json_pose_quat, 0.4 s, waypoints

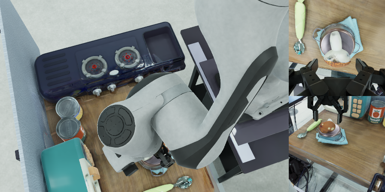R 316 88 89, -29 -8 -95, 28 -96 -1, 78. Camera 411 267 847, -12 -39 -91, -95 30 0
{"arm": {"position": [0.316, 0.088, 0.089], "rotation": [0.018, 0.978, 0.142, -0.152], "gripper": 0.078}}

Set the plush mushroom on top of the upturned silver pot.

{"arm": {"position": [0.336, 0.090, 0.171], "rotation": [0.023, 0.976, 0.153, -0.153]}}
